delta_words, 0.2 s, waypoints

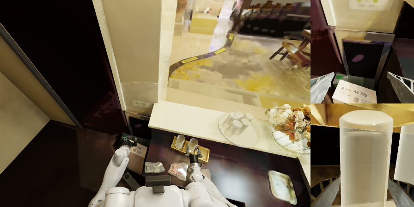R 336 1097 458, 4 0 100, -100 1 4, 62. L -191 1062 504, 8 55 83, 100 -1 -9, 83. Camera 1228, 1 76 65, 100 -2 0

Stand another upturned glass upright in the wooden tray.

R right 1 down 26 away 1 tipaway 0 close 41
